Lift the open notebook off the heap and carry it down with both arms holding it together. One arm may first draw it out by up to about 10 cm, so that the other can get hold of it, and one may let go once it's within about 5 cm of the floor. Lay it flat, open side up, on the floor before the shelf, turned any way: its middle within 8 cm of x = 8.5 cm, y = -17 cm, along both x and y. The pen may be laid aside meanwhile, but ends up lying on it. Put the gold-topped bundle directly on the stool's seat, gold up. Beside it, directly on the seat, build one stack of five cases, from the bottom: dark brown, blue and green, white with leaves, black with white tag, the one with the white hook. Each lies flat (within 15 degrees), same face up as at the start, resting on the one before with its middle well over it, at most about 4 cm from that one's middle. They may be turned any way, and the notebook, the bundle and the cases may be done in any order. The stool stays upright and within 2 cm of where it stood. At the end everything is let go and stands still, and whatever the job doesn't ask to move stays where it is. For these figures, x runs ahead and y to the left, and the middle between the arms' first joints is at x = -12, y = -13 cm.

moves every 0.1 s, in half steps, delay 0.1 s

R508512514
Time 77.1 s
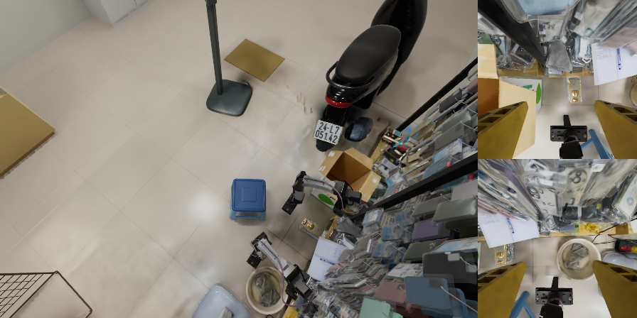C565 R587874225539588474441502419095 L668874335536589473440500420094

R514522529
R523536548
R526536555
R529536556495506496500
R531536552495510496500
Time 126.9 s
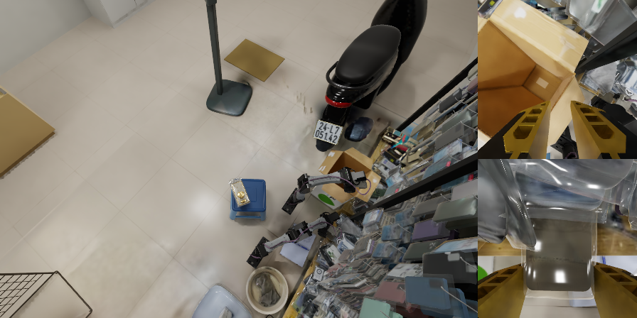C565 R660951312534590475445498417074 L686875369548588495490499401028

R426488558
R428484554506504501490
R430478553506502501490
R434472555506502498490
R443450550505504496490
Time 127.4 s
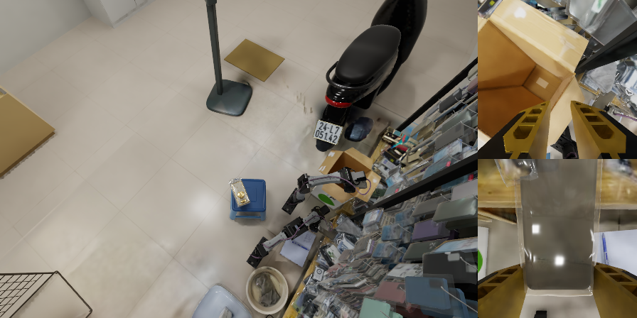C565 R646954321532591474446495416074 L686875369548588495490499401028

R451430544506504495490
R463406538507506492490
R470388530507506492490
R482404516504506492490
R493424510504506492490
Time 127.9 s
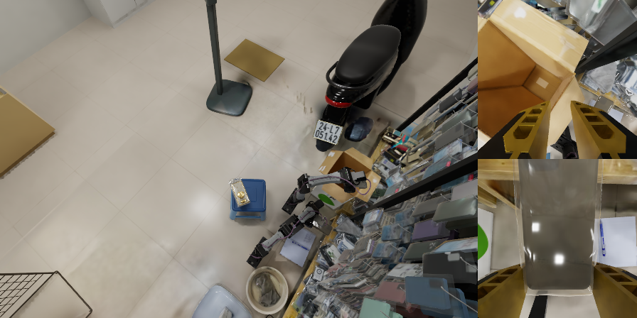C565 R638946328531592475446496416074 L686875369548588495490499401028

R499444506504506492490
R504452505504504492490
R505450506504504492490
R506450508504504492490
R506454508506504491490
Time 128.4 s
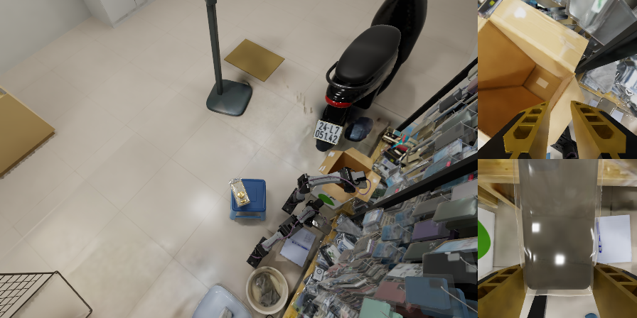C565 R637943328530592475445495417074 L686875369548588495490499401028

R506464508504502492490
R502482503
hold
R500508497
R502508496
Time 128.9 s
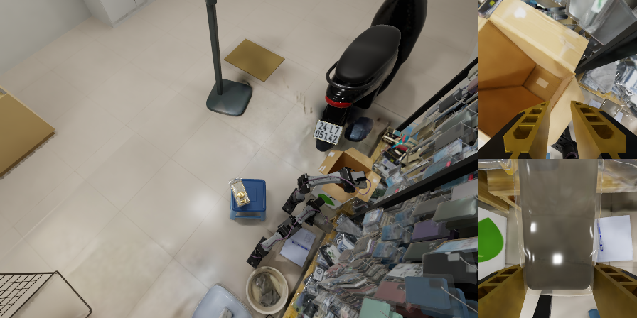C565 R638938329533592477444500417074 L686875369548588495490499401028

R502508496
R502508496
R502508496
R500508497
R500508497
R499508498
R499508498
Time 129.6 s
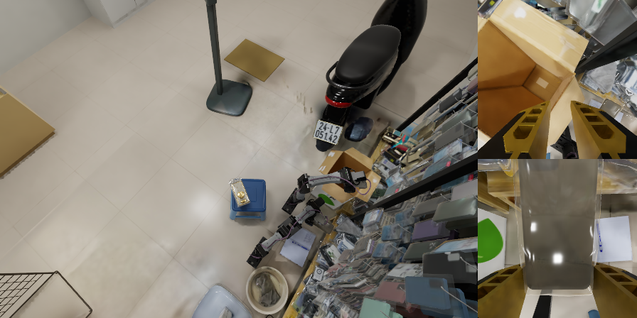C565 R638938329534591477444500417074 L686875369548588495490499401028

R484500489498490501490
R470490480498480501490
R450474470500466503490
R446444471504456499490
R450426477511450494490
R448430481512446496490
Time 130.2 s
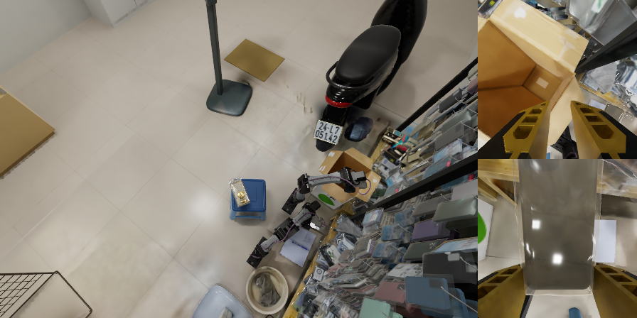C565 R628935322534591478459494409074 L686875369548588495490499401028

R444442482510444500490
R442452479508444501490
R439456476508444501490
R438454477510444503490
R437454480510442503490
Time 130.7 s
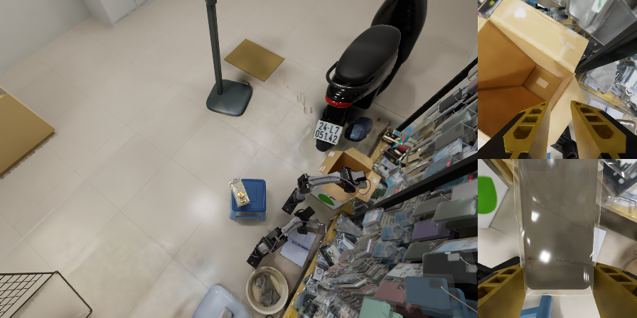C565 R615925314539592491488495401074 L686875369548588495490499401028

R434454482508440504490
R424462485506438505490
R417466490505436506490
R412472499506436508490
R409476506504436509490
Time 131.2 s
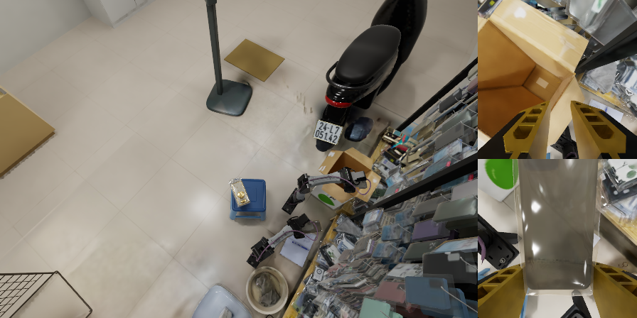C565 R603916309540592506522497402074 L686875369548588495490499401028

R406482518504436509490
R404486525504434509490
R400492537504434509490
R401494544504436509490
R403498550504440509490
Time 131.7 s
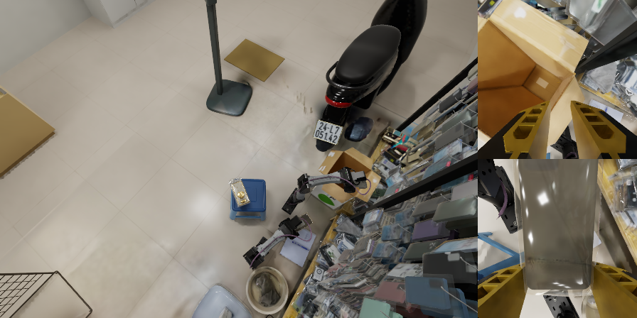C565 R587911312534592518555496416074 L686875369548588495490499401028

R406500551504444509490
R408502551504446509490
R412500553504448509490
R415500556504448509490
R418500561504448509490
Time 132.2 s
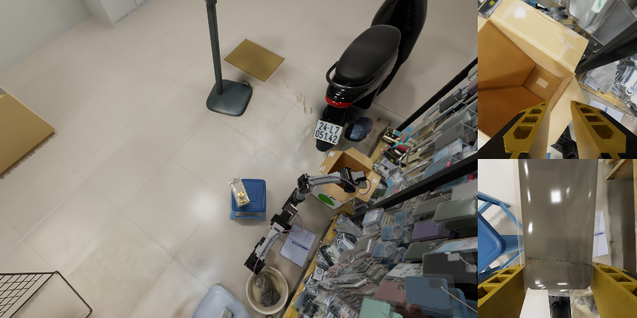C565 R571911322524594526580496441074 L686875369548588495490499401028

R425500566506448508490
R430498573506448508490
R434492582509448508490
R438486591512448506490
R443488598515448506490
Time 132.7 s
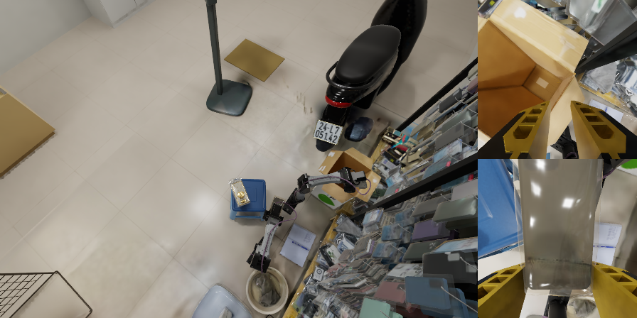C565 R558913332513596526595496469074 L686875369548588495490499401028

R444490599515448506490
R446492601513446508490
R444490602514446509490
R444490602514444509490
R442490599513444510490
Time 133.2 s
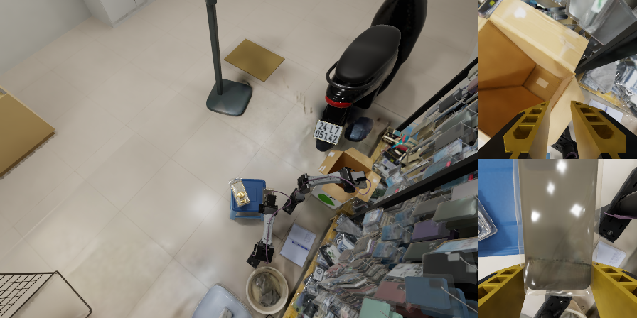C565 R550915348504596528600496499074 L686875369548588495490499401028

R442490599513444510490
R439492598511442512490
R440504587511446512490
R443516578511450512490
R454534552510464513490
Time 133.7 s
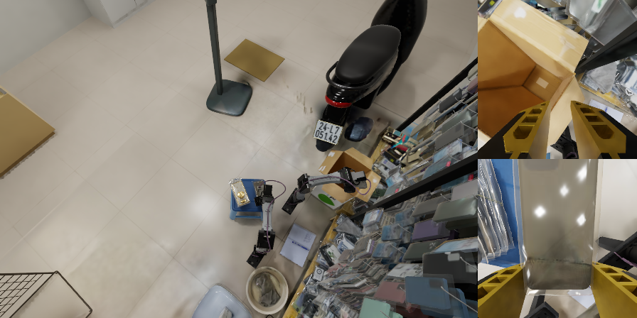C565 R542919363494596527596498529074 L686875369548588495490499401028

R466544535511476512490
R475540526511486512490
R476542515508490511490
R476536515508490511490
R476532515508492511490
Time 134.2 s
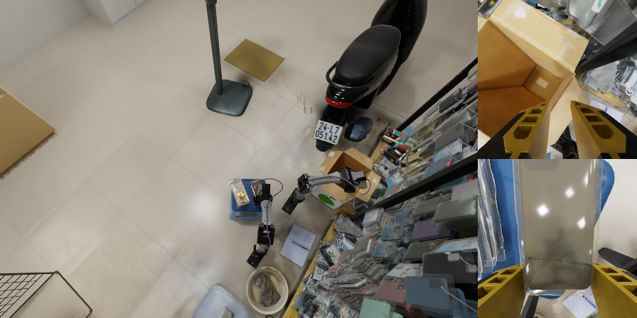C565 R541927366493596527593497535074 L686875369548588495490499401028

R475522514507492512490
R477512512507492512490
R476508511507492512490
R476506508505492514490
R476506505505492514490
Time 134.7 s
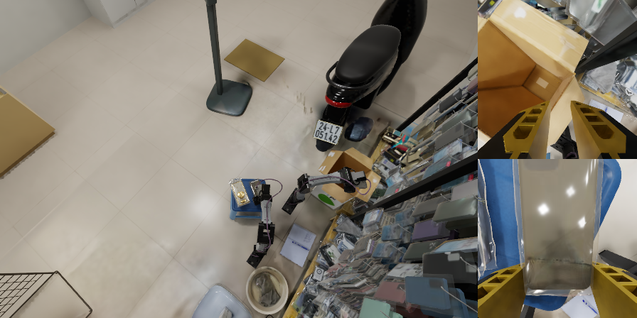C565 R541929367493596528593496536074 L686875369548588495490499401028

R476506505504492512490
R478506504504494512516
R480504503503494510516
R482502503502496509512
R488500501502496506500
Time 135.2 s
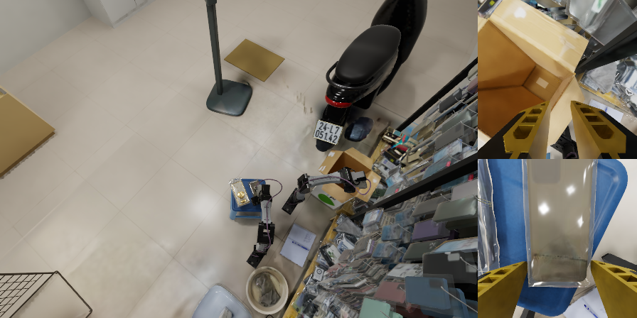C565 R539930368488595530592500538088 L686875369548588495490499401028

R495486496
R501474494
R504454489
R507434490
R510414490
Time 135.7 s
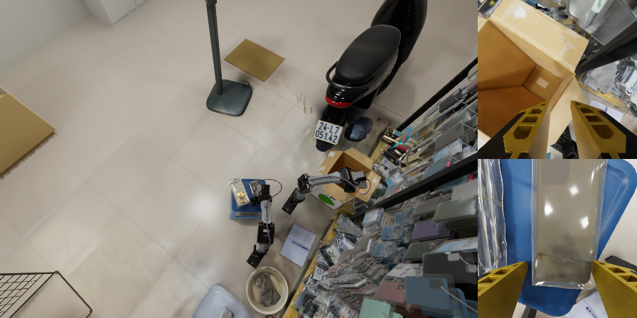C565 R538928367485595528592502540089 L686875369548588495490499401028

R510400490
R510398483
R512402479
R510430477
R512452479
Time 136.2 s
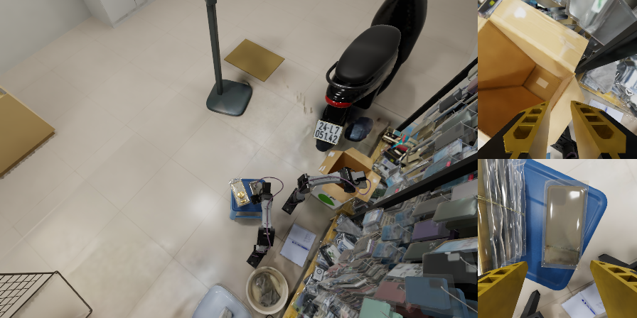C565 R538914367485594531591501541089 L686875369548588495490499401028

R510470483
R510474487
R511472494
R510472497
R509472498503504498500
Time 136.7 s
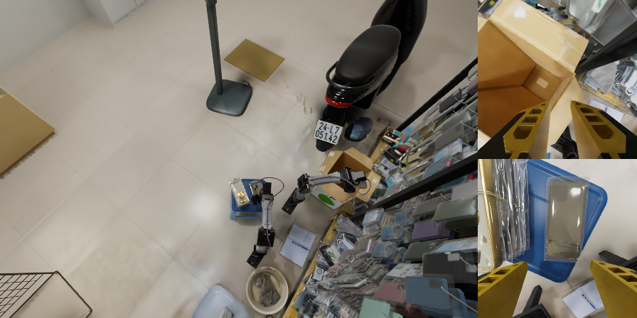C565 R538913365485595528591503540089 L686875369548588495490499401028

R506480498
R504490499
R505502496
R504504499
R504504502
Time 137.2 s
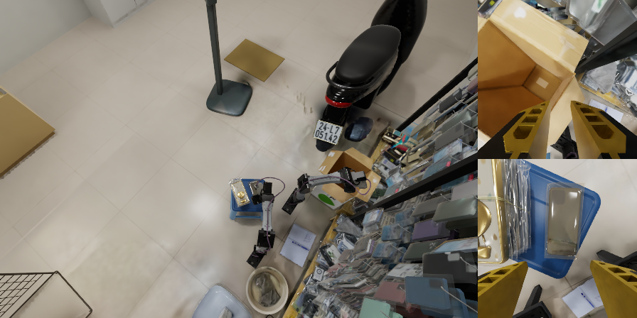C565 R538910364485594530592502540089 L686875369548588495490499401028

R503504500
R501504502
hold
hold
hold
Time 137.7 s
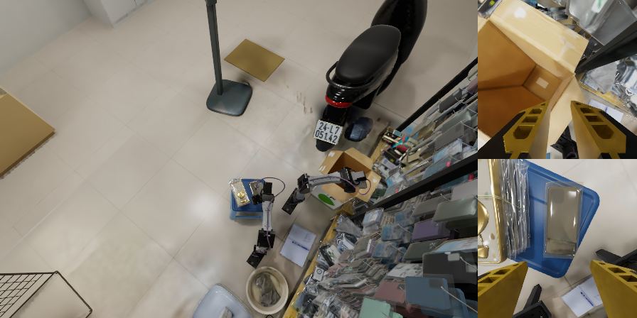C565 R539910364486595530592501540089 L686875369548588495490499401028

R509502486501510502500
R517502470502520503500
R531500444504534505500
R537496430505544506500
R539496426506550508500
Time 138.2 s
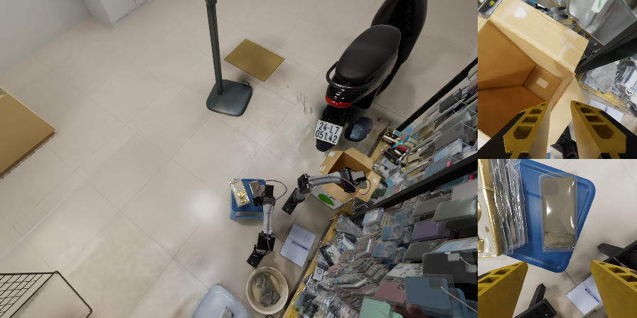C565 R543910357489594532596502527089 L686875369548588495490499401028

R540498427506552508500
R542504429504552509495
R542506429504552509495
R542506429504552509500
R539506426504552509500
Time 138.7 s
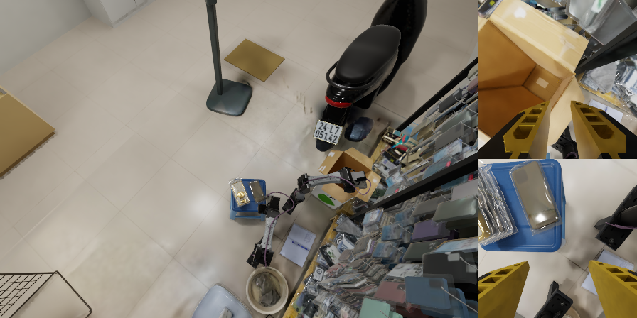C565 R552908343497592539600506493084 L686875369548588495490499401028

R539508426503552510500
R540510423500552510500
R541514424500550510500
R541516424501550512500
R541516424501548512500
